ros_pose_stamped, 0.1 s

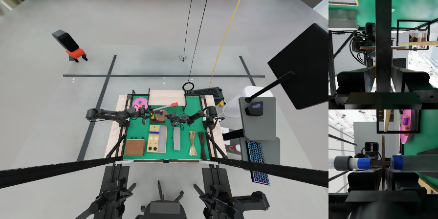R 37 7 153, 25 97 0, 0 0 -100, 5. L 39 144 190, 9 -98 -19, 100 9 0, 25. Camera -281 18 1024, 41 0 -91, 1 -100 0
right_pose: {position: {x: 0.0372, y: 0.0068, z: 0.1532}, orientation: {x: -0.703, y: 0.090, z: -0.089, w: 0.700}}
right_gripper: {position: 0.0050}
left_pose: {position: {x: 0.0393, y: 0.1440, z: 0.1901}, orientation: {x: 0.519, y: 0.571, z: -0.428, w: 0.470}}
left_gripper: {position: 0.0249}

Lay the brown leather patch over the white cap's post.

right_pose: {position: {x: 0.0372, y: 0.0069, z: 0.1390}, orientation: {x: -0.701, y: 0.089, z: -0.087, w: 0.702}}
right_gripper: {position: 0.0000}
left_pose: {position: {x: 0.0394, y: 0.1440, z: 0.1904}, orientation: {x: 0.519, y: 0.571, z: -0.428, w: 0.470}}
left_gripper: {position: 0.0120}
